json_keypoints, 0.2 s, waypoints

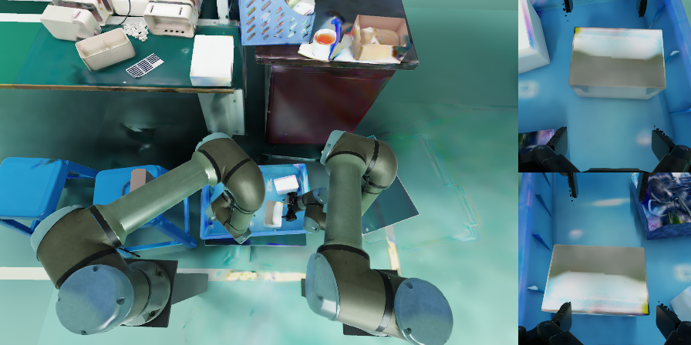R 387 -137 213, 2 45 -89, 100 -4 0, 88. L 388 23 214, -1 -33 -95, -100 4 -1, 88. Camera 53 14 1522, 38 -1 -92, 4 -100 2
{"right": {"points": [384.6, -191.0, 320.0, 333.2, -134.9, 212.7, 440.7, -139.5, 212.9]}, "left": {"points": [389.0, 62.0, 327.9, 334.3, 25.1, 214.1, 441.7, 20.7, 214.7]}}

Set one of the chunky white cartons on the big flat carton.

{"right": {"points": [376.5, -196.5, 319.0, 326.0, -139.7, 211.8, 433.1, -145.1, 212.1]}, "left": {"points": [385.4, 53.0, 326.8, 330.4, 16.3, 213.1, 437.9, 10.9, 213.8]}}
